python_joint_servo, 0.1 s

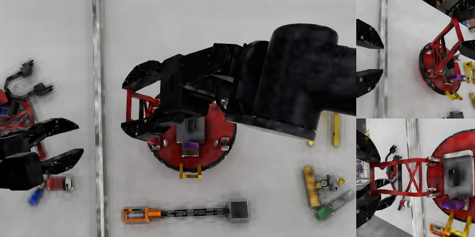R joints -88 -26 113 -87 111 -18 -19, 459 66 190, 5 66 -75, -100 9 2, 56. L joints -31 58 -66 -87 11 -7 -23, 435 180 89, 36 -64 -68, -92 -11 -38, 36. Camera 203 11 1071, 25 -2 -97, -8 -100 0
right.servo_j([-1.528, -0.453, 1.979, -1.527, 1.944, -0.323, -0.332])
right.gripper.move(0.056)
left.servo_j([-0.546, 1.021, -1.155, -1.525, 0.186, -0.126, -0.407])
left.gripper.move(0.036)

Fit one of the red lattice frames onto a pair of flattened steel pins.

right.servo_j([-1.517, -0.451, 1.986, -1.516, 1.953, -0.312, -0.334])
right.gripper.move(0.015)
